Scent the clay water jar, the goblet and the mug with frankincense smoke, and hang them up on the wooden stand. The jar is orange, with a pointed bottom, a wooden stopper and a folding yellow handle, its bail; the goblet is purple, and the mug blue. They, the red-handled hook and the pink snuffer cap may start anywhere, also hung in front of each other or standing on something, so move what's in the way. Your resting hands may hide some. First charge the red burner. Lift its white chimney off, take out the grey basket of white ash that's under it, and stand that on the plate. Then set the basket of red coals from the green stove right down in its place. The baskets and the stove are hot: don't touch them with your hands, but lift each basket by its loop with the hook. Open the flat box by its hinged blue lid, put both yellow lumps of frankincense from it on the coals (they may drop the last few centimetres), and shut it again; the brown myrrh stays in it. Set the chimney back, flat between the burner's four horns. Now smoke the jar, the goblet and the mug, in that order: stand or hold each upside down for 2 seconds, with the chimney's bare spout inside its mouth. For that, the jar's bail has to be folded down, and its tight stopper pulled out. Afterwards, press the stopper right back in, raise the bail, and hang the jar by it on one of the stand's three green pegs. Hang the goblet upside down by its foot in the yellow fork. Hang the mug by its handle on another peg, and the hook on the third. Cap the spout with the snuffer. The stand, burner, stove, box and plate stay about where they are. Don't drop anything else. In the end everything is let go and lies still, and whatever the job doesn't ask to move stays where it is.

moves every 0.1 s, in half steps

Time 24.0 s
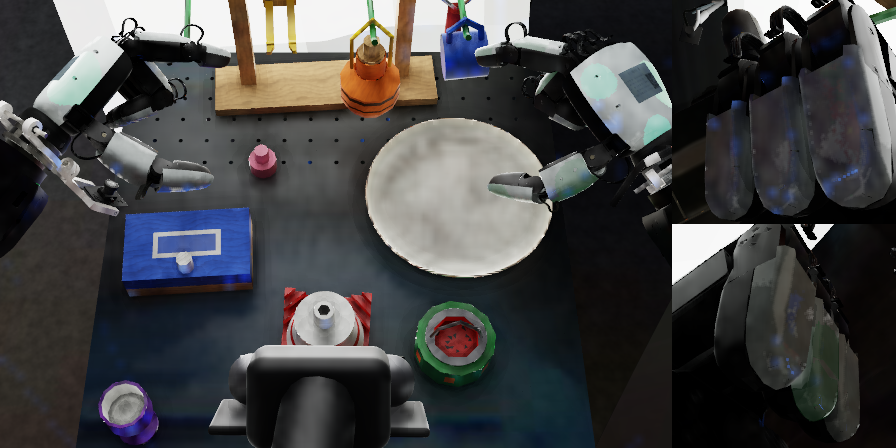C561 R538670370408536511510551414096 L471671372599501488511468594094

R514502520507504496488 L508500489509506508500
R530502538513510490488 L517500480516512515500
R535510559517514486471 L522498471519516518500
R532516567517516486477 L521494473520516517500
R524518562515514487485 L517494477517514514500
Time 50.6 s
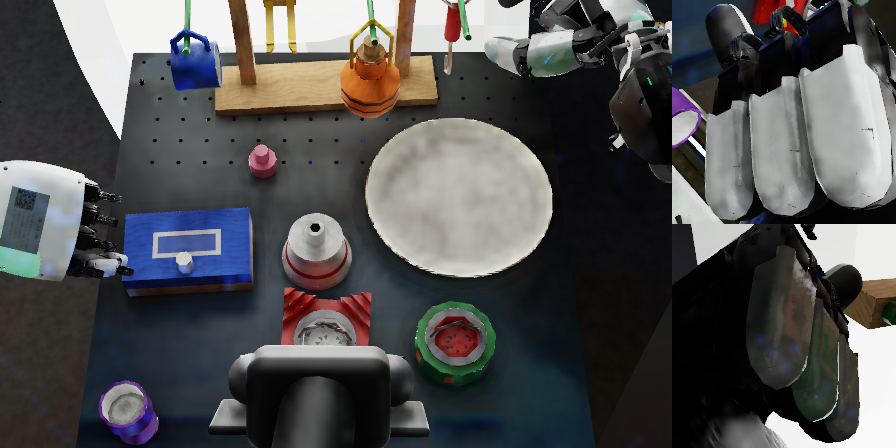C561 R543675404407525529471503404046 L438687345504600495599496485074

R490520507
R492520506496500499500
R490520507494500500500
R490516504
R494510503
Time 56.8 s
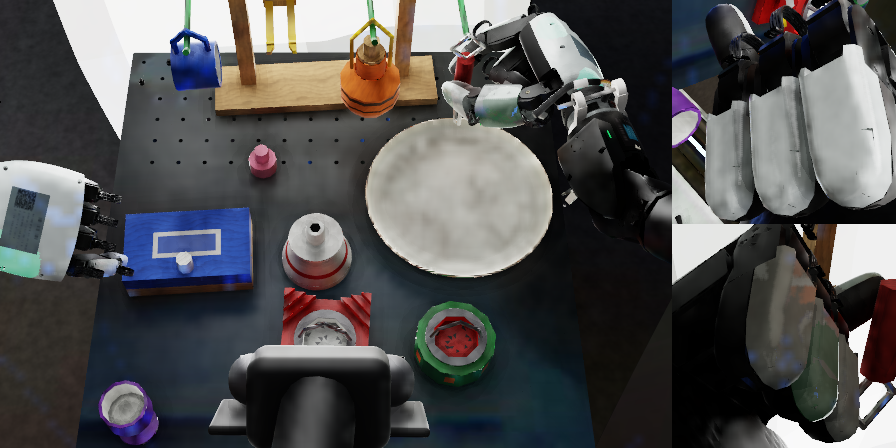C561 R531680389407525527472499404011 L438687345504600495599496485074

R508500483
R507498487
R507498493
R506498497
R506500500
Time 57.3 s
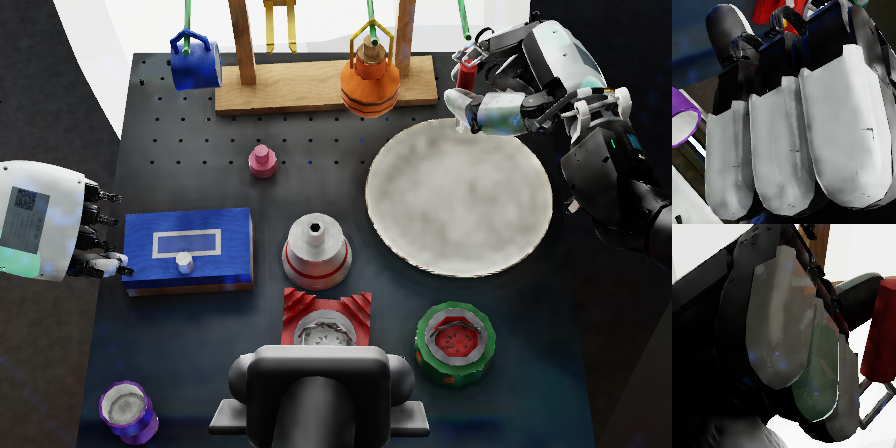C561 R531680387407525527472499404011 L438687345504600495599496485074

R504500499
R504500499
R503500500
R504500501
R504500501
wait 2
R490496470501498501500
R479494444499498504500
R484496454
R482494452
R481490442500500503500
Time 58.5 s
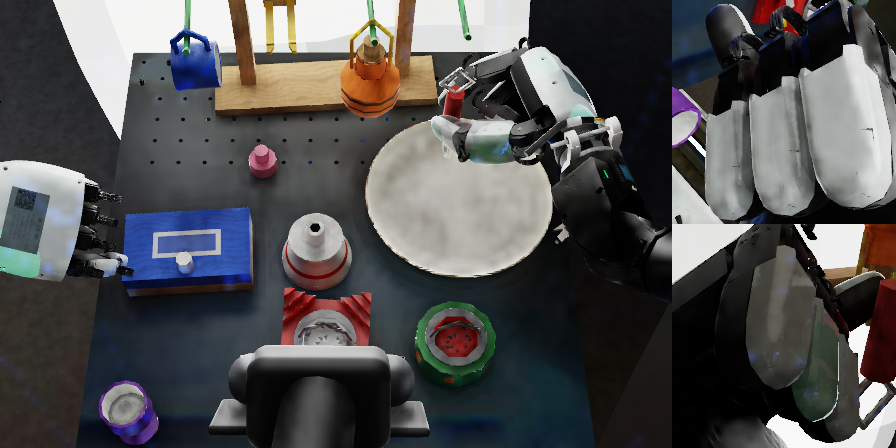C561 R527679378406524526473499404011 L438687345504600495599496485074

R479486435500498506500
R472490428
R473486430
R475486431499500501500
R472484431
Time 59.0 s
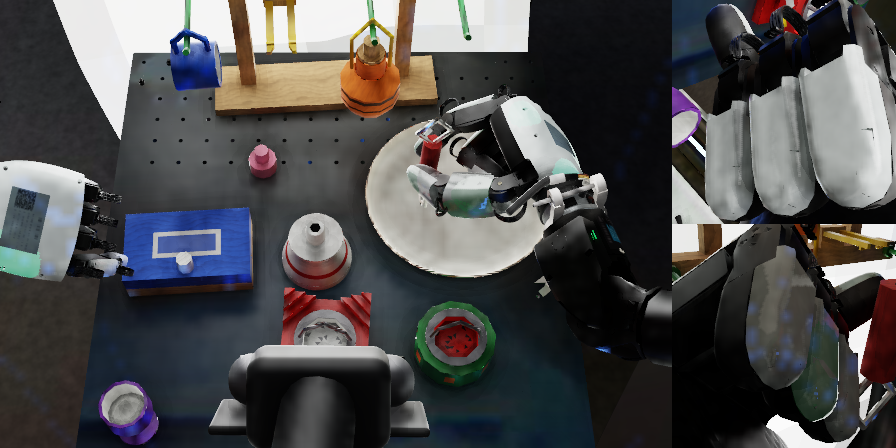C561 R520676362406522524474497403011 L438687345504600495599496485074

R472486431499498499500
R471486433
R468486433500498497500
R466488431501498496500
R465486433501496496500
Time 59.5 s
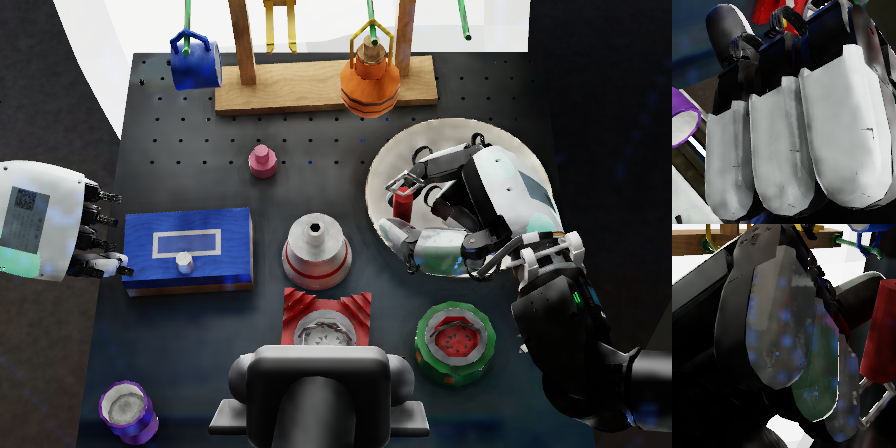C561 R512674346406525523476499403011 L438687345504600495599496485074

R462490433501494496500
R459494433501494496500
R459496436501494496500
R457500436500492500500
R461502443499492501500
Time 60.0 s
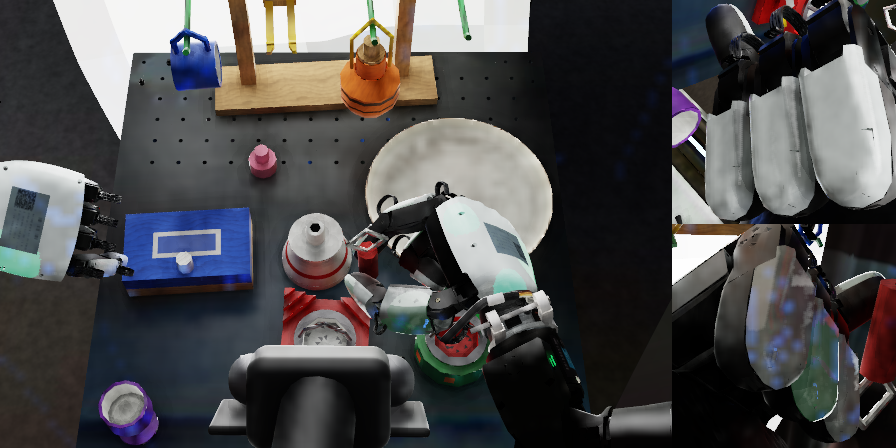C561 R505672332406529520480502402011 L438687345504600495599496485074

R467506451499492501500
R470504459499494501500
R477504469
R480506475500496503500
R484508479499496504500
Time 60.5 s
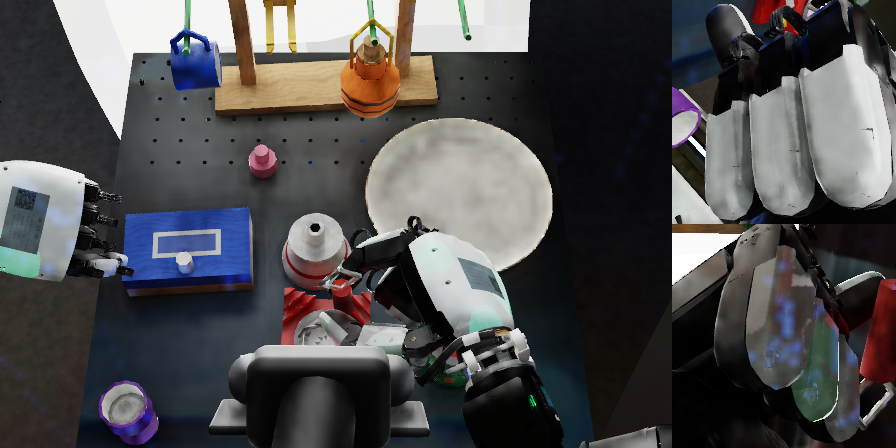C561 R500674325406528517483502401011 L438687345504600495599496485074

R487510482
R490508485499496501500
R488508486500496503500
R488508486
R490508487497498503500
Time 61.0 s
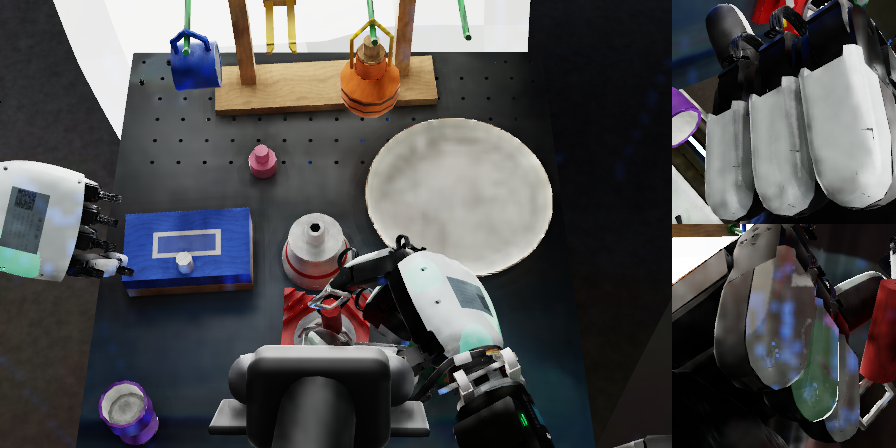C561 R497675322405527514485501401011 L438687345504600495599496485074

R493504490
R496502496
hold
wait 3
R499514504501500501500
R499528507503502503500
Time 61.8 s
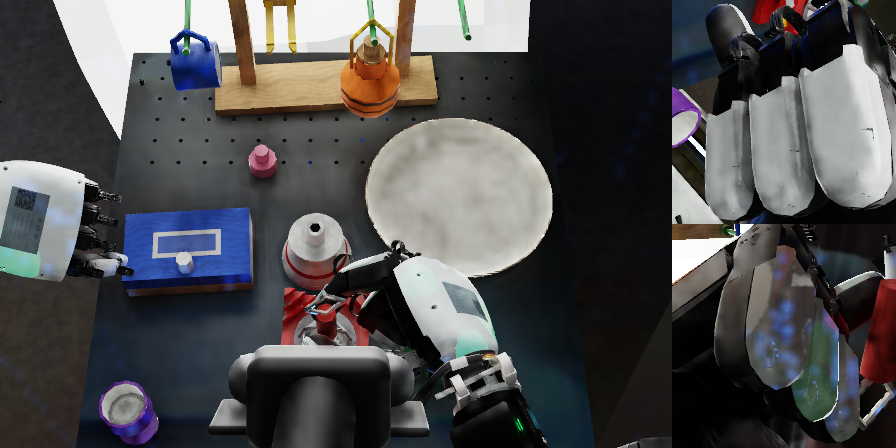C561 R497677322404525514486500401011 L438687345504600495599496485074

R497540509
R496542507500502503500
R495526517
R498514528
R501502537
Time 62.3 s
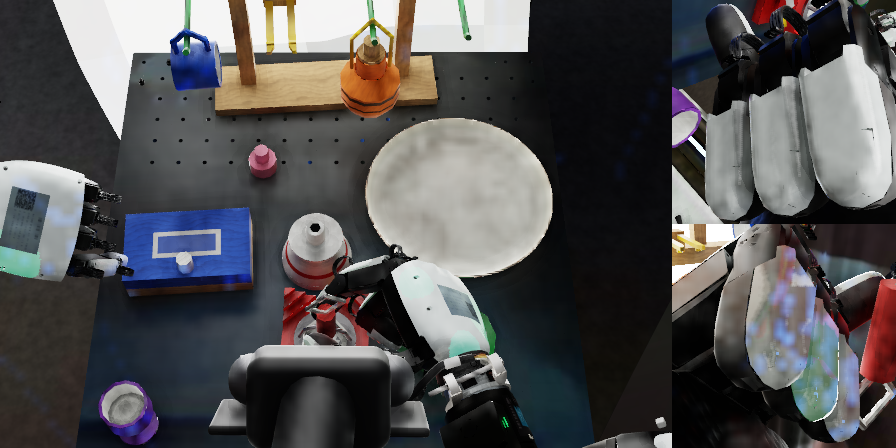C561 R496683325404524515485500401011 L438687345504600495599496485074

R502496541
R502484527
R503472514
R503464506
R501460501
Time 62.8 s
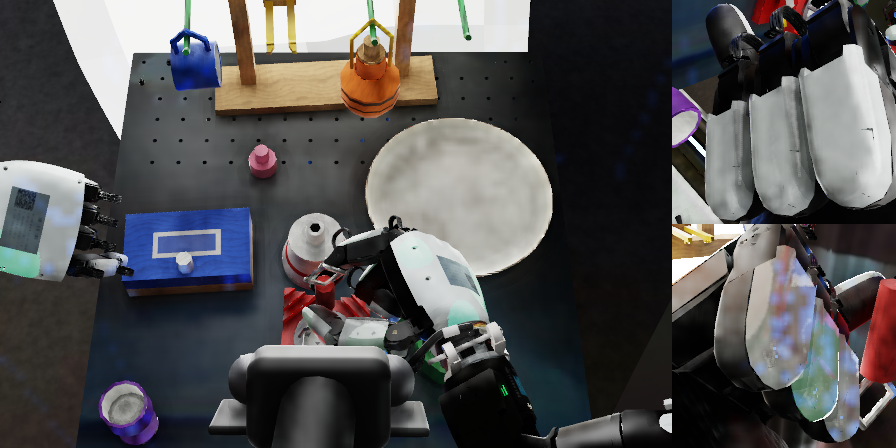C561 R496679330404524515484500401011 L438687345504600495599496485074

R501450501
R503442503
R504436504
R506436506
R504458504
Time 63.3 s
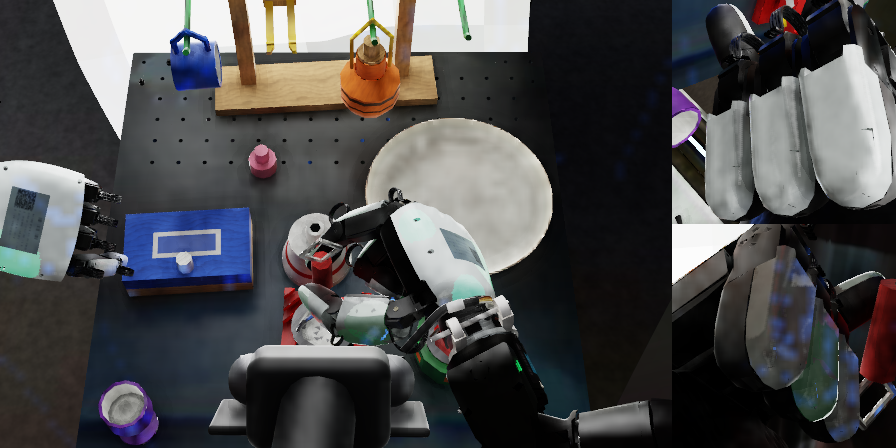C561 R496668330404524515485500401011 L438687345504600495599496485074

R504478504
R504496501
hold
hold
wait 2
R510484527497506500500
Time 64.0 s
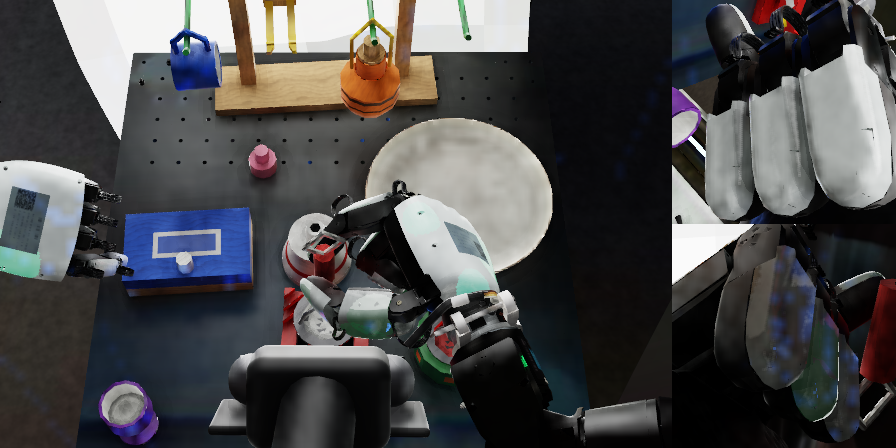C561 R496666330404524515484500401011 L438687345504600495599496485074

R519472549493514502500
R518468548494514503500
R528478552501516501500
R539492557504518499500
R549496567504522496500
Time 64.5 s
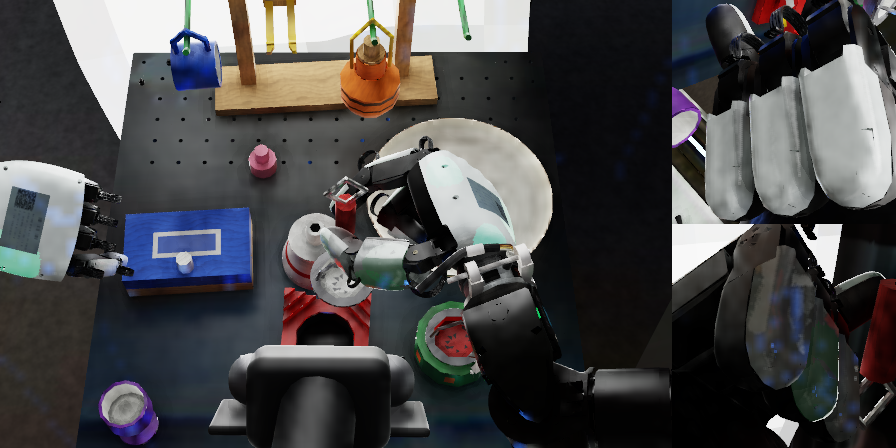C561 R502663341407525526473497404011 L438687345504600495599496485074

R536496549503516497500
R536504546506516497500
R543514550510518496500
R552520559510520493500
R536518540506512494500
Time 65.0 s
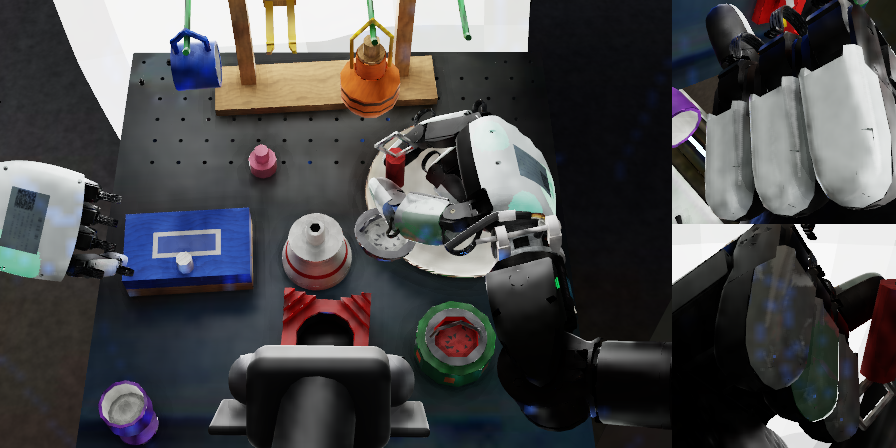C561 R512664353412526540459505409011 L438687345504600495599496485074

R535518539504510496500
R543520545504512499500
R552524553504516499500
R537518539503512497500
R536516540500512500500
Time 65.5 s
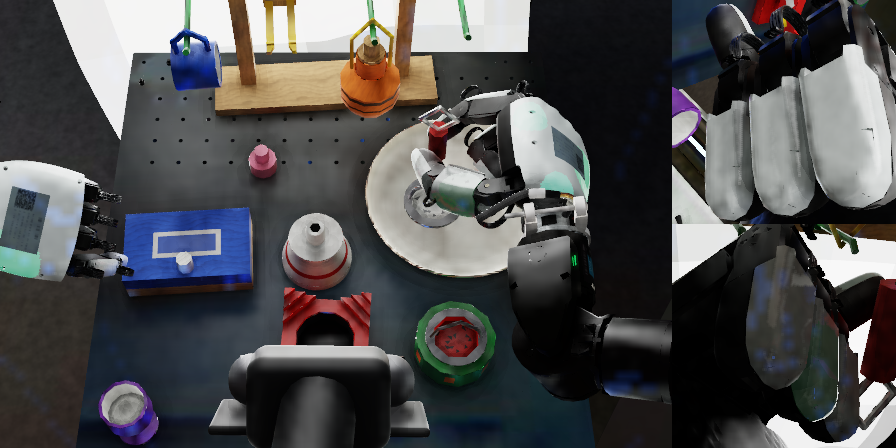C561 R522668363417526550451508413011 L438687345504600495599496485075

R542516546499512504500
R550520554496514504500
R537516539497510503500
R530522532496508504500
R529532533494508509500
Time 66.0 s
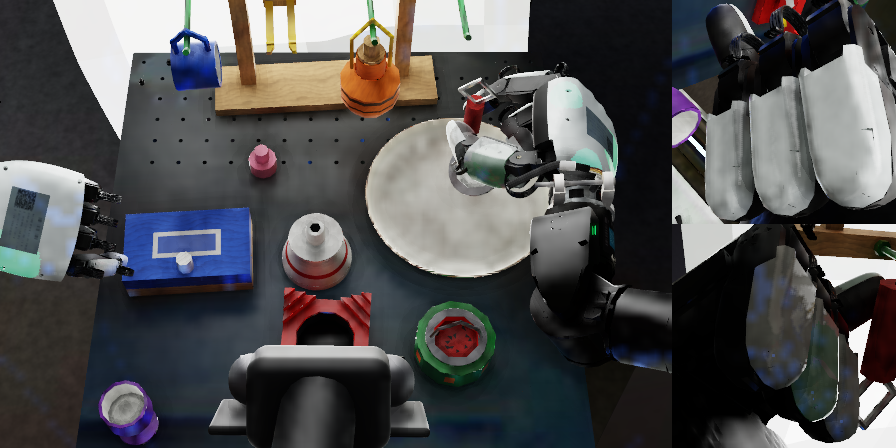C561 R531672372420523556443503418011 L438687345504600495599496485075

R516548524494506506500
R507554513
R496550501
R493542499
R496538499
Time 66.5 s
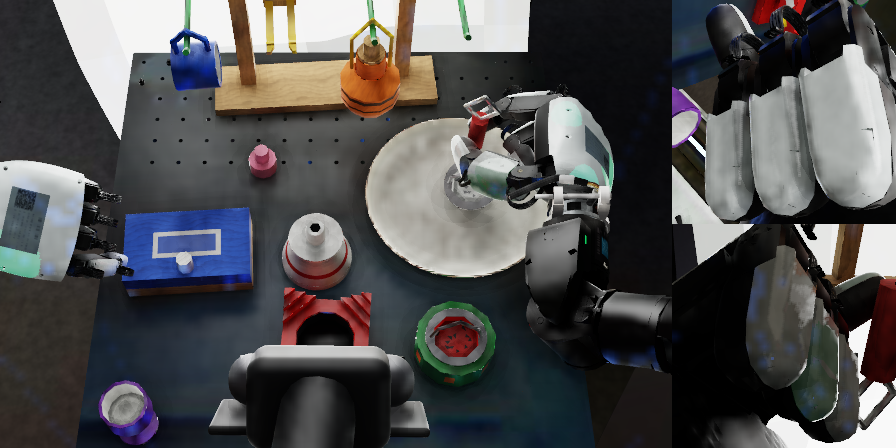C561 R533682374421523557441501419011 L438687345504600495599496485075

R497536500
R494540500
R496544501
R497530500
R496516499
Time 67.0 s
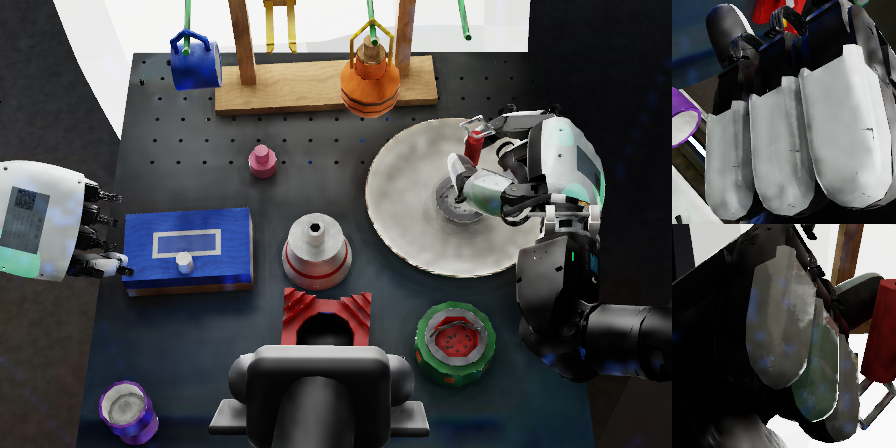C561 R533690374421524557441501419011 L438687345504600495599496485075

R491504486
R491502475
R490502465
R488504461
R491486472
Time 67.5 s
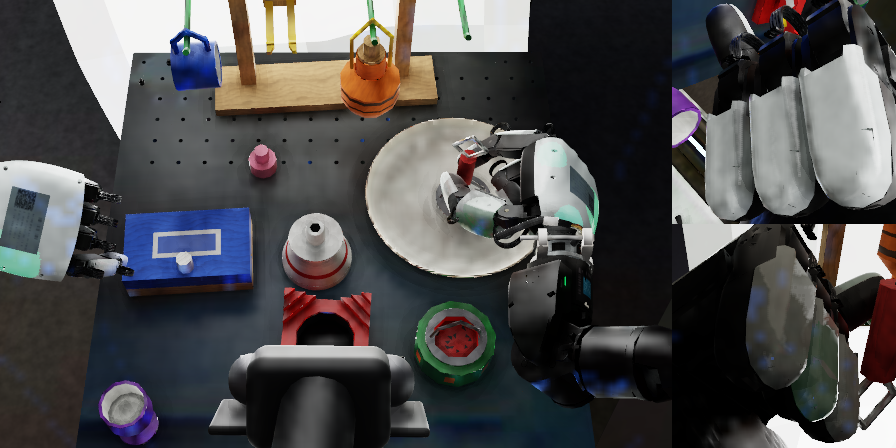C561 R531690368421524557442501419011 L438687345504600495599496485075

R498470484
R501458493
R504454496
R503470497
R503486500
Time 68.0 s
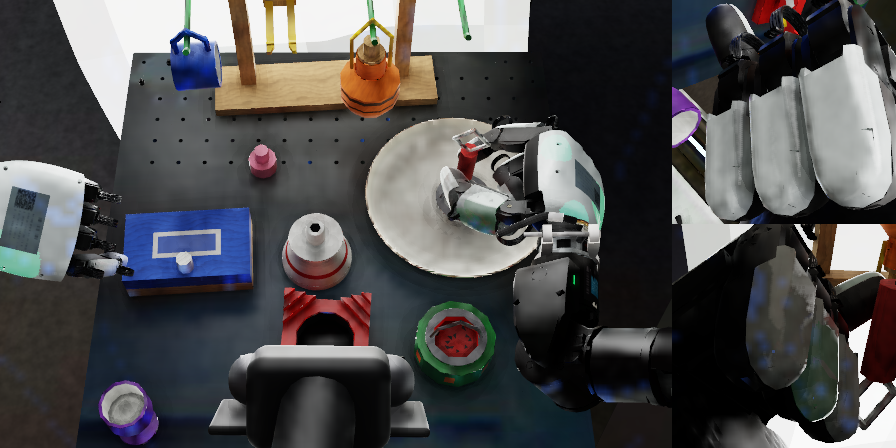C561 R530683366421523557442501419011 L438687345504600495599496485075

R503498500
hold
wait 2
R505482474501490501500
R510466449501480501500
R520464430501476499500
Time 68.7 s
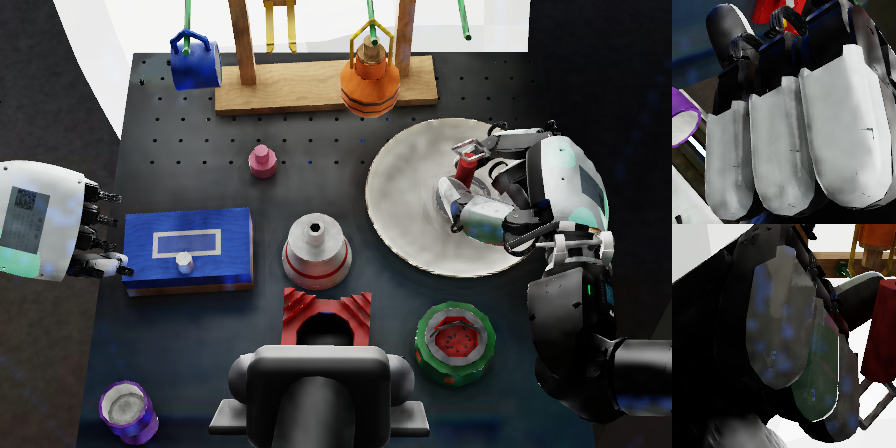C561 R529679360416521549450500414011 L438687345504600495599496485075

R530468429500478494500
R530472429500480494500
R523482456500488494500
R518492453498488493500
R510492438497482494500
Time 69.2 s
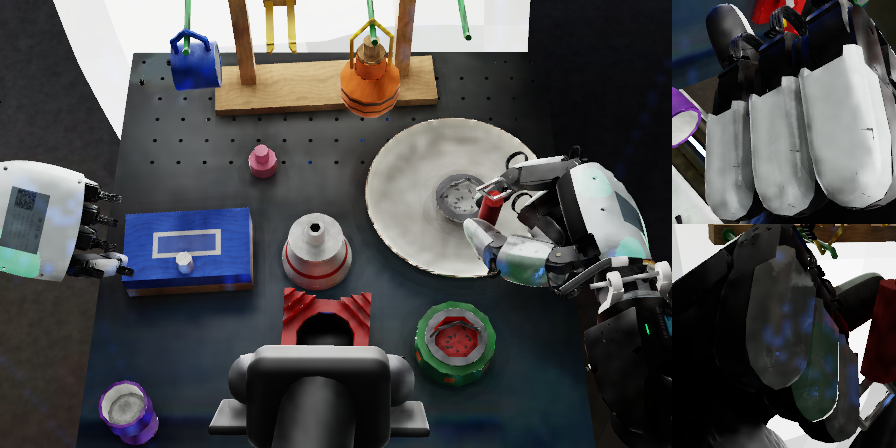C561 R532674345409522536464501407011 L438687345504600495599496485075

R509494422494478492500
R512498450497486492500
R506502456498486493500
R498504451500484497500
R496508449500484497500
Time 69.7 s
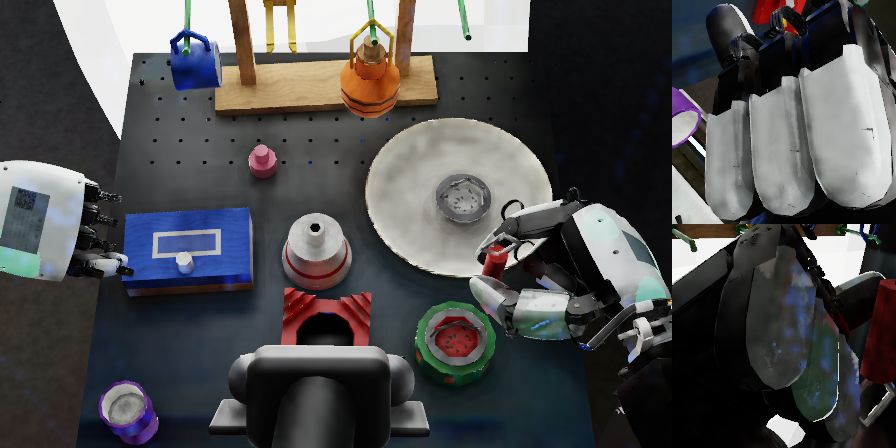C561 R532673332406526521478500402011 L438687345504600495599496485075

R495508456500488497500
R495506468500490497500
R494508475500492500500
R493510482500494503500
R493512485500494503500
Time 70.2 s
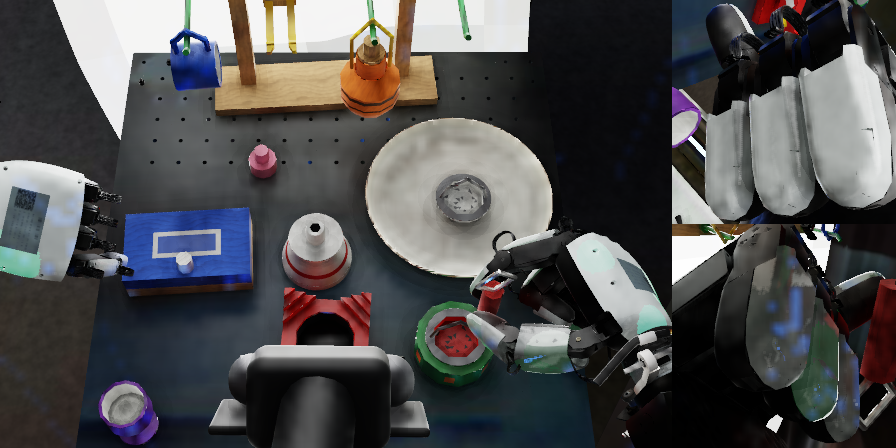C561 R530675325404526514486501401011 L438687345504600495599496485075

R490512485500494503500
R493512487501496504500
R493512487501496504500
R493512487
R494508492
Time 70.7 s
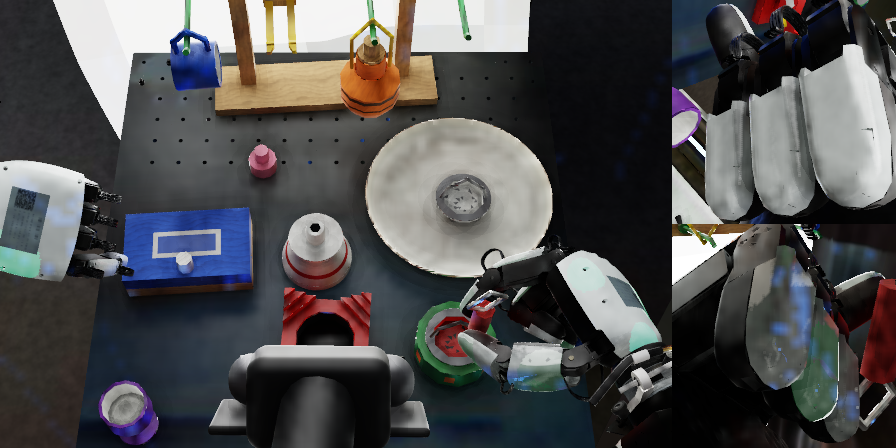C561 R529677322404524511489501401011 L438687345504600495599496485075

R497504497
hold
hold
R499518504
R499534507
R497544509
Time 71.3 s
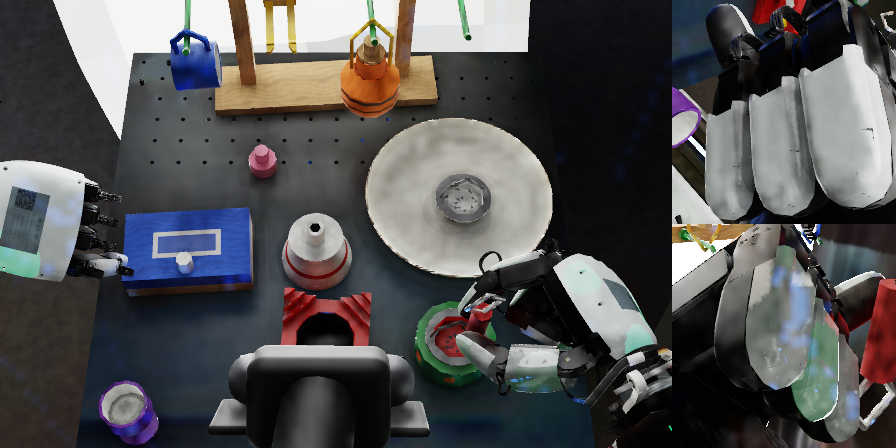C561 R529680323404524511489502401011 L438687345504600495599496485075

R494546509
R496530518
R496514527
R496502535
R498498540
